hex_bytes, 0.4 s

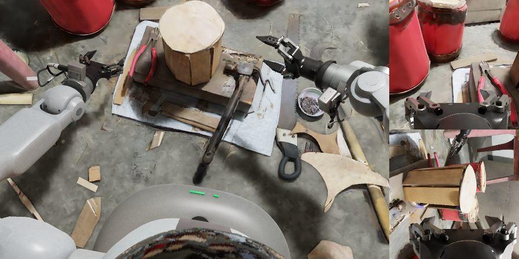R 173 887 430, -72 42 55, -33 -91 26, 95. L -268 1085 508, 21 62 75, 96 0 -27, 92. Camera 1265, 0 97 24, 100 0 0

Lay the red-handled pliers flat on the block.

80080080080080080000F7DC7AB7B180F81D80B0A4
